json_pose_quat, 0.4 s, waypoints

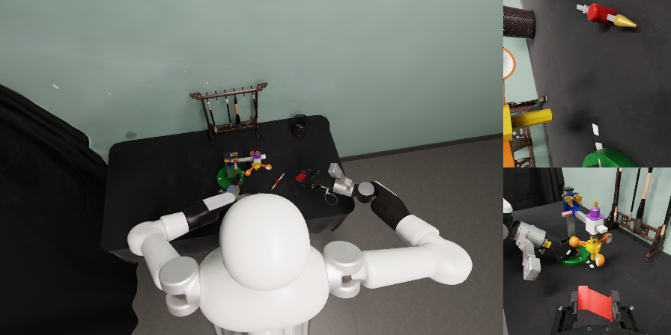R 399 -229 204, 48 84 -26, 87 -50 -1, 41. L 510 50 41, 78 -25 -57, -55 18 -82, 0. Camera -40 21 1267, 43 -2 -90, -10 -99 -2
{"right": {"position": [0.399, -0.229, 0.204], "rotation": [0.306, -0.689, -0.395, -0.525], "gripper": 0.041}, "left": {"position": [0.510, 0.050, 0.041], "rotation": [0.273, -0.523, 0.717, -0.372], "gripper": 0.000}}

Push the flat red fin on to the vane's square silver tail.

{"right": {"position": [0.400, -0.230, 0.206], "rotation": [0.305, -0.688, -0.395, -0.527], "gripper": 0.000}, "left": {"position": [0.507, 0.048, 0.043], "rotation": [0.274, -0.525, 0.716, -0.370]}}
